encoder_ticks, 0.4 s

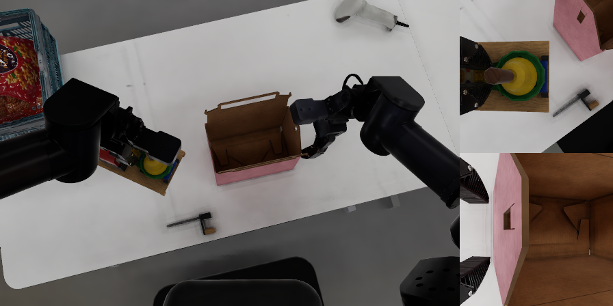R joints -28 -47 47 -80 5 11 61, 413 -253 52, 1 43 -90, 100 -3 0, 69. L joints -105 35 -125 -106 16 28 -56, 432 132 208, -2 0 -100, -78 62 1, 16. Camera 140 -7 1170, 24 -6 -97, -25 -97 0
1731,1510,2580,1143,2103,2179,2746,69,856,2446,623,837,2234,2365,1407,16

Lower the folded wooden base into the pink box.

1735,1512,2582,1129,2104,2194,2741,70,771,2476,761,722,2447,2717,1393,0
